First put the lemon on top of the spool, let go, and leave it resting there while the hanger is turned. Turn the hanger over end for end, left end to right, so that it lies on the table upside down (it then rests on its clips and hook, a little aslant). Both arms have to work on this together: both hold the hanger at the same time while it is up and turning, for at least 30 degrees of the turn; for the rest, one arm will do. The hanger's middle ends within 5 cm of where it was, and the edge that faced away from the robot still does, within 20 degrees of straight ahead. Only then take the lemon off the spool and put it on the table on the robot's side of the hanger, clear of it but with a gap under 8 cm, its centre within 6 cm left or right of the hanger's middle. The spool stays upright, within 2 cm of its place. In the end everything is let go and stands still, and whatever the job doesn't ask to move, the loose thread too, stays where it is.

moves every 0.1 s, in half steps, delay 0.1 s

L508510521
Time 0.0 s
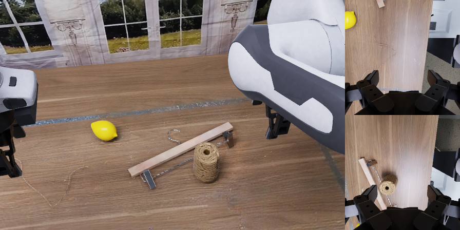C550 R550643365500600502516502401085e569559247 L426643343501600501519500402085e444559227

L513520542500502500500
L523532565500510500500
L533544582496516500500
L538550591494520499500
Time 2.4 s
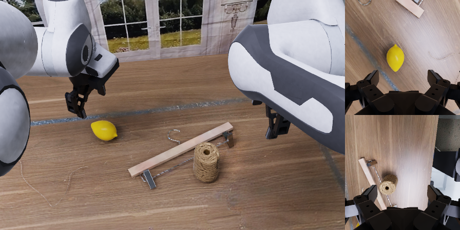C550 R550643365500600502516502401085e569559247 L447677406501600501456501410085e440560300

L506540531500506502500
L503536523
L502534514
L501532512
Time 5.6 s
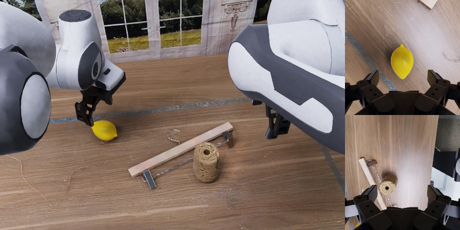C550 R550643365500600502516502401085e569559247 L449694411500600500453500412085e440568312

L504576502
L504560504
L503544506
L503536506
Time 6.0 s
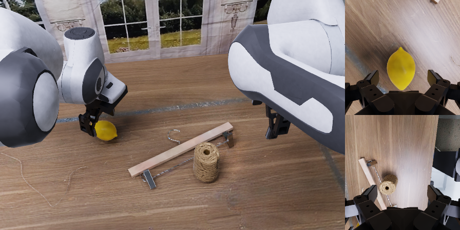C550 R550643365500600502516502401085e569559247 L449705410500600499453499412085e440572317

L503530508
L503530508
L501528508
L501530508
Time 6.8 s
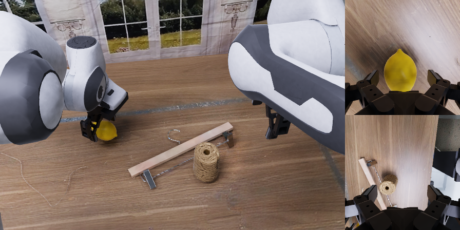C550 R550643365500600502516502401085e569559247 L449710410500600499452499412085e440575320

L503516510
L503514510
L503512510
L503512510
L503512508
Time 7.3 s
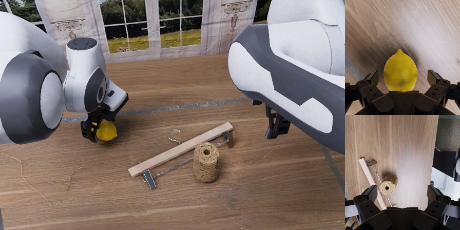C550 R550643365500600502516502401085e569559247 L449711410500600499453499412085e440575320

L503510506
L502506504
hold
hold
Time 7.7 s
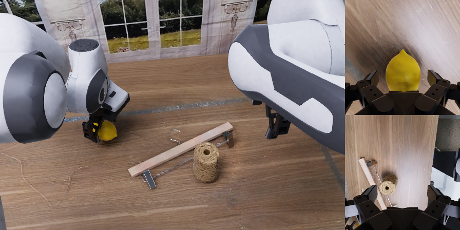C550 R550643365500600502516502401085e569559247 L449713411500600499454499411085e441577321

L498494500
L498496498
L500496496
L500496496
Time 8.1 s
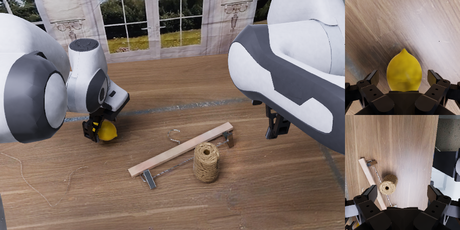C550 R550643365500600502516502401085e569559247 L449713412500600500454500411085e441577322

L500496496
L500496496
L500496496
R500500500500500500460 L500496496500500500460
R500500500500500500460 L500496496500500500460
R500500500500500500460 L500496496500500500460
R500500500500500500475 L500496496500500500460
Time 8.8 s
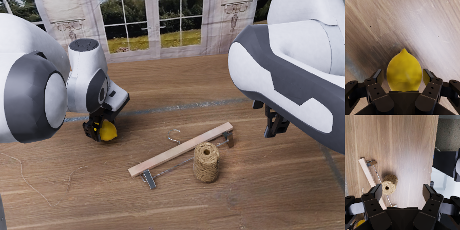C550 R550643365500600502516502401062e569559247 L449713412500600500454500411062e441577322

R500500500500500500490 L500496496500500500460
L500496496500500500460
L500496496500500500460
L500498496500498500460
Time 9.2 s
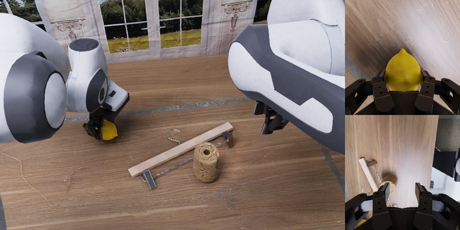C550 R550643365500600502516502401044e569559247 L449713412500600500454500411052e441577322

L500498496
L501498494
L498498496
L498498496
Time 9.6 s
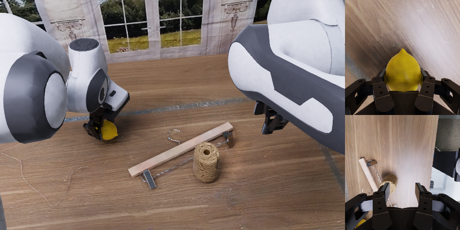C550 R550643365500600502516502401044e569559247 L449713411500600500454500411052e441577321

R504502504 L500474498
R505502507 L500452498
R521510525498496500500 L513428491500496500490
R535516542496492498500 L526412485500494500490
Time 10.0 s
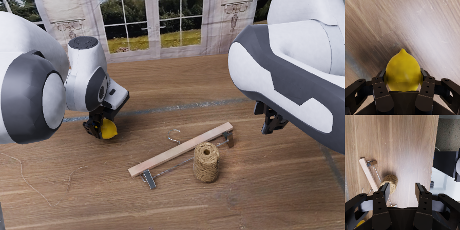C550 R550643365500600502516502401044e569559247 L449710412500600500455500411052e441575320

R548524556494490497500 L539408478498492500490
R560530570492486497500 L552418470498482500490
R567536580491484495500 L560430467498472498490
R562534576491486495500 L556448468498470498490
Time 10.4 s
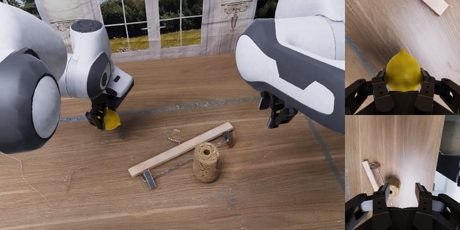C550 R555645371500600502519502402044e568557253 L454696410499600501460500408052e442569313

R563534578491486495500 L560458467498466498490
R563534580491484495500 L563462465496462498490
R557528567493486495500 L554470472496468496490
R560528570493486495500 L558468471496466496490
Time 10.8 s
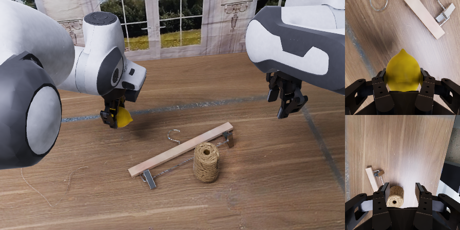C550 R563649381500600499525499403044e567553266 L463689405498600501477501403052e445564307

R562530572493484493500 L560464471498462496490
R555526563493486493500 L553470474498466496490
R558528567493486493500 L560468471498466496490
R562532574493484495500 L564466467496462496490
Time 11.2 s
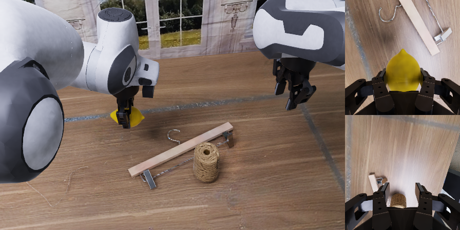C550 R570653390502600497530497405044e567551277 L472685402498600501494501400052e447562302

R557528565495486495500 L556472472496468496490
R557530563493486495500 L564470469496464496490
R555530563493484495500 L572470466497460494490
R543522549493486495500 L558478473497468494490
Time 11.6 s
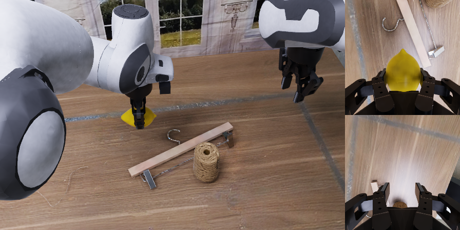C550 R577656398503600495536494407044e566551288 L480680398497600501512502401052e449560299

R535518540493486495500 L566480468497466494490
R529514530493484495500 L575480465496460496490
R522510519495486495500 L562486471496468496490
R517506510493488495500 L568488470496472496490
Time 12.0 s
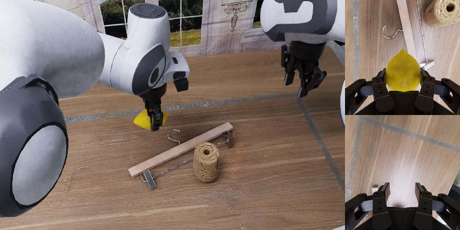C550 R580658404505600493541492409044e565552296 L490677394498600501530502405052e451559296

R516504504493488495500 L564490471496474496490
R514504500492488497500 L560492473496476496490
R512504499492490497500 L555494474496478496490
R512504499494492497500 L541494481496484496490
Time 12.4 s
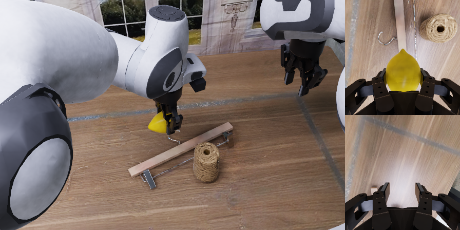C550 R581658405506600493544491411044e565552297 L498676390498600501543502410052e453559294

R512504499494494497500 L534496484496490496490
R512506499494494497500 L530496487496494496490
R512506499494494497500 L527496489496496496490
R510504501 L528498487496496496490
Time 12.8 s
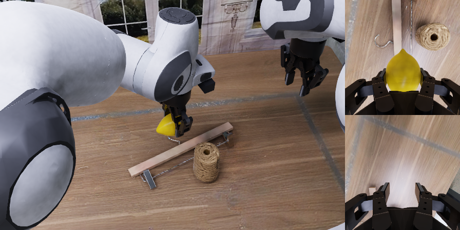C550 R581658404506599491546489412044e565552298 L503676388498600501547502412052e454559294

R506502503 L529498489496496496490
L529498489496496496490
L529498489
L525498491
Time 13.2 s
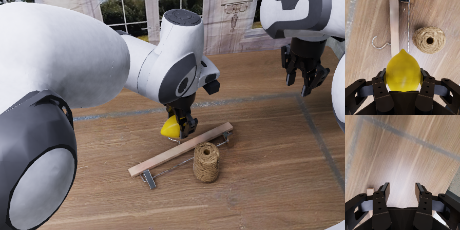C550 R583659405507599490548487413044e565553300 L505676386498600501549502413052e454559293

L519498494
L514498498
L510498499
L510498499
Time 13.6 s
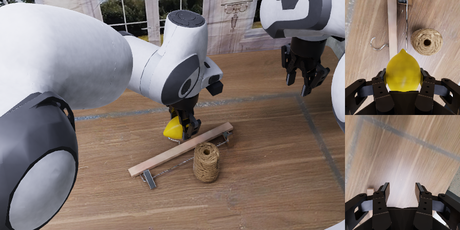C550 R583659405507599490548487413044e565553300 L507676385498600501549502413052e455559293

L510498499
L508498501
L506498501
L504498504
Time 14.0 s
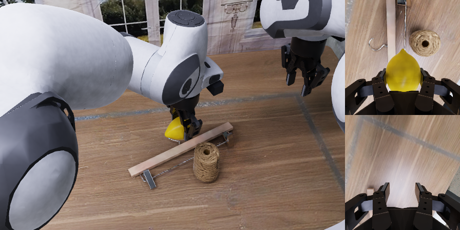C550 R583659405507599490548487413044e565553300 L508676385500600500550500413052e455559293

L502498504
L499498506
L500500504
L500502504
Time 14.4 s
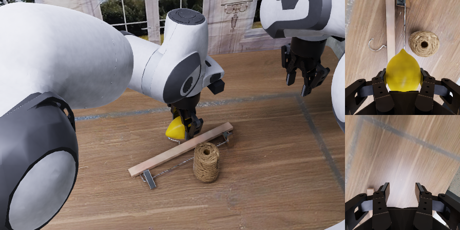C550 R583659405507599490548487413044e565553300 L508675385500600500550500413052e455559293

L500504502
L500504502
L500504502
L500504500
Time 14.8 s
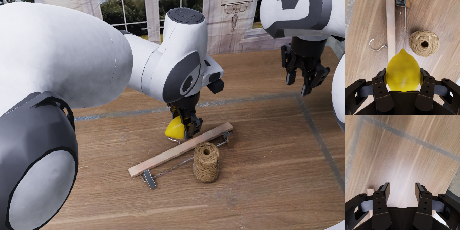C550 R583659405507599490548487413044e565553300 L508675385500600500549500413052e455559293

L502504500
R498502496 L502504500
R498502498 L502504500
L500504502
L500504502
L500504502
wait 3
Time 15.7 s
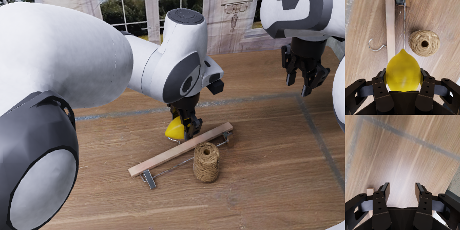C550 R582659404507599490548487413044e565553299 L508675385500600500549500413052e455559293

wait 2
L519500494
L536502486
L562508473
L578512467
L576514469
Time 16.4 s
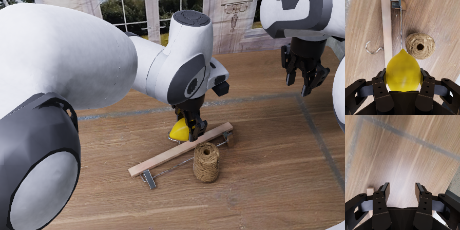C550 R582659404507599490548487413044e565553299 L512676383500600499548499412052e456559294

L563524475
L546532485
L531536494
L520530498
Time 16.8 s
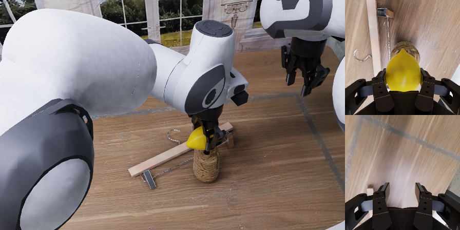C550 R582659404507599490548487413044e565553299 L522679378501600498548498412052e459560295

L514528502
L510524503504496502490
L508520503506498503490
L506518503506498503490
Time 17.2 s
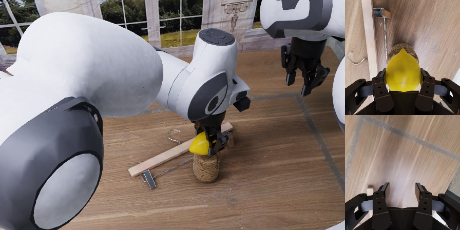C550 R582659404507599490548487413044e565553299 L523683378501600497548497413052e460562297

L506518503506498503490
L504518502505498505490
L504516502505498505490
L502514502505498505490
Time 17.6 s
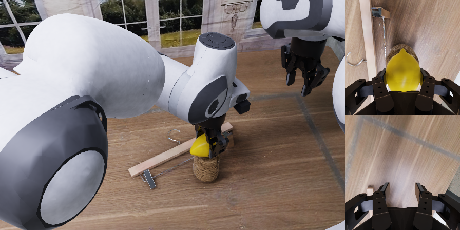C550 R582659405507599490548488413044e565553299 L524685378501600497549497413052e461563298

L502510504506498503490
L501506506506498503490
L501502506508498503490
L502502504506498503490
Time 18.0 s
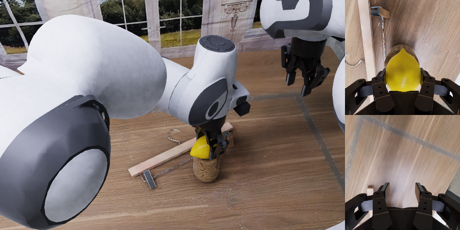C550 R582659405507599490548488413044e565553299 L524687377501600497549497413052e461563299

L500502504505498505490
L500502504505498505490
L500502504505498505490
hold
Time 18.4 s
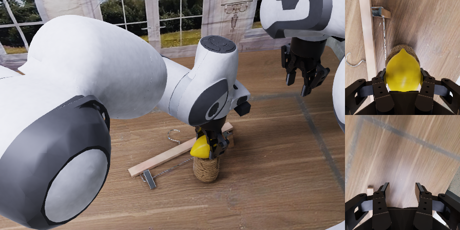C550 R582659405507599490548488413044e565553299 L524686378500600498549498413052e461563299

hold
hold
L496500502
hold
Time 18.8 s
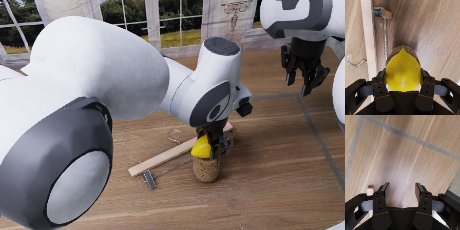C550 R582659405507599490548488413044e565553299 L525687378499600500550500413052e462563298

hold
hold
hold
L500500498500500500533
L500500498500500500533
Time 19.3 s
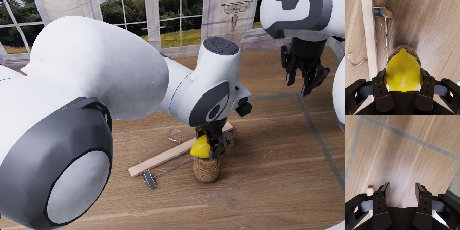C550 R582659405507599490548488413044e565553299 L524687378499600500550500413052e462563299

L500500498500500500533
L500500498500500500526
L500500498500500500513
hold
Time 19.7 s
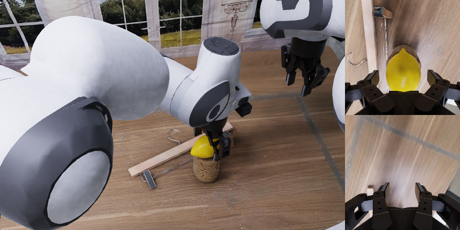C550 R582659405507599490548488413044e565553299 L524687378499600500550500413084e462563298

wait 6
L498474500
L498450500
L490422499
L480396496
L471382493
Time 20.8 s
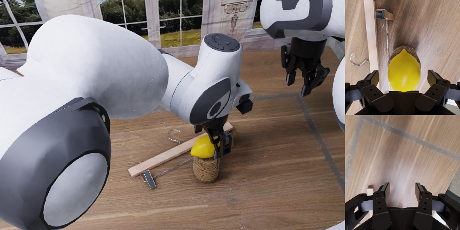C550 R582659405507599490548488413044e565553299 L525683379499600501550501413085e461562297

R498502500 L447388492
R494502499 L427402489496502498500
R490504499 L413418488496502496500
R464508498 L401442482499504490500
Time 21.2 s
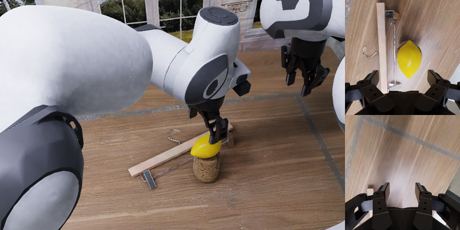C550 R582659405507599490547488413044e565553299 L519669380498600502550503414085e456558290

R440512495 L396460476502504484500
R422516495 L397470472502504480500
R408518493 L403476472507504475500
R400520492 L409478473509504473500
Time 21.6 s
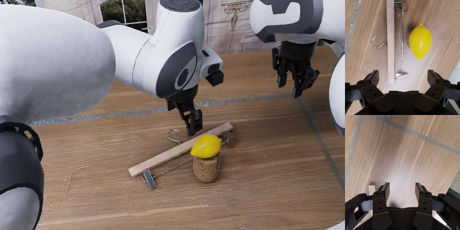C550 R575661404508599490547487413044e564553299 L505663381503600504550502414085e450554283

R398520492 L413478474513504471500
R424514493 L437480474511504477500
R424514493 L441480475511504479500
R420514495 L440478477511504477500
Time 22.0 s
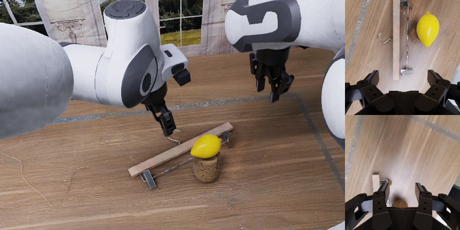C550 R562663403509599490548487413044e562553299 L493662380514599509550501413085e444552274

R408518493 L434478480513504473500
R424516495 L446482482511502479500
R416518496 L442482481511502479500
R412522498 L444480481511504479500
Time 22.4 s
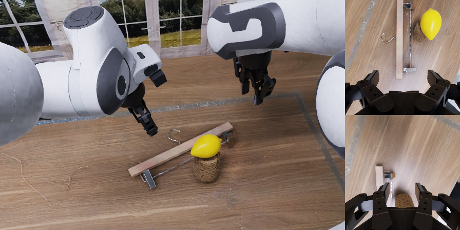C550 R552665402510599491548487413044e560553300 L484661380523596513550500413085e441551269

R402526498497502506500 L438478483513504475500
R420524499 L450480484510504481500
R416526498 L450480482513504479500
R412526498497502506500 L452478482513504479500
